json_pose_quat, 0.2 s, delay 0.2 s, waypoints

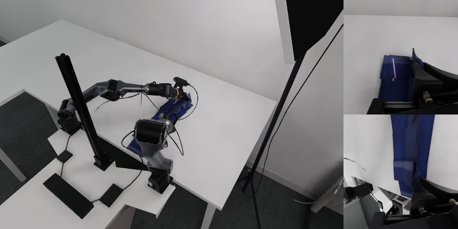R 151 -134 54, 15 53 -83, -4 -84 -54, 12. L 466 -132 81, 71 -10 -69, -9 -99 5, 12. Camera -423 -622 1002, 58 37 -73, 55 -83 1
{"right": {"position": [0.151, -0.134, 0.054], "rotation": [0.281, -0.957, 0.041, -0.067], "gripper": 0.012}, "left": {"position": [0.466, -0.132, 0.081], "rotation": [0.039, 0.920, -0.033, 0.389], "gripper": 0.012}}

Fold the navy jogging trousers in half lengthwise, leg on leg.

{"right": {"gripper": 0.000}, "left": {"position": [0.464, -0.131, 0.073], "rotation": [0.028, 0.923, -0.032, 0.382], "gripper": 0.000}}
